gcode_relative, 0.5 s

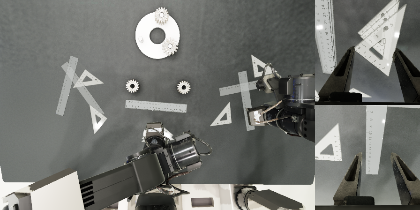R 290 -304 52, -1 0 -100, 25 -97 0, 42. L 207 0 58, 4 -6 -100, -100 -8 -4, 53. Camera 380 -3 563, -16 1 -99, 1 -100 -1

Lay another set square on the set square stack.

T1 G91 G1 X-0.1 Y-0.1 Z-4.5 A-0.1 B0.1 C0.0 S41.5
T2 G91 G1 X0.2 Y1.1 Z-28.0 A0.0 B0.0 C0.0 S40.1
